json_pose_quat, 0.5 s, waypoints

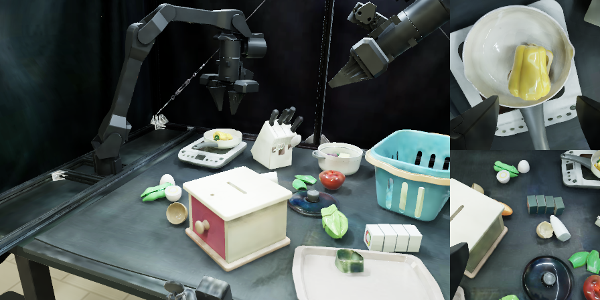R 10 -106 300, 1 75 -66, 100 -2 -1, 86. L 259 228 148, -8 3 -100, -39 -92 0, 52. Camera -718 -186 426, 86 37 -36, 39 -92 0
{"right": {"position": [0.010, -0.106, 0.300], "rotation": [0.291, -0.652, -0.635, -0.293], "gripper": 0.086}, "left": {"position": [0.259, 0.228, 0.148], "rotation": [0.007, -0.979, 0.201, 0.041], "gripper": 0.052}}

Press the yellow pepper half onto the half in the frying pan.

{"done": true}
